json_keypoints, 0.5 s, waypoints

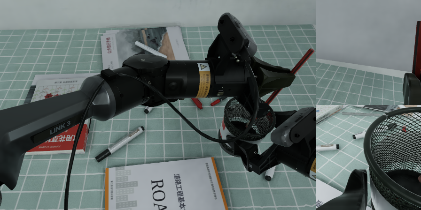R 282 -136 152, 74 54 -40, 58 -81 -1, 89. L 299 -163 273, 11 -99 -12, -99 -12 8, 7. Camera 20 35 563, 62 1 -79, -1 -100 -2
{"right": {"points": [192.8, -200.9, 200.2, 249.9, -92.1, 152.6, 313.8, -180.6, 151.9]}, "left": {"points": [285.5, -44.4, 288.0, 285.5, -164.4, 274.6, 311.8, -161.2, 272.4]}}

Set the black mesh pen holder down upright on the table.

{"right": {"points": [192.9, -201.0, 200.4, 261.9, -108.6, 152.7, 302.0, -164.2, 152.3]}, "left": {"points": [283.2, -28.8, 243.3, 285.4, -148.6, 230.9, 305.2, -146.4, 229.2]}}
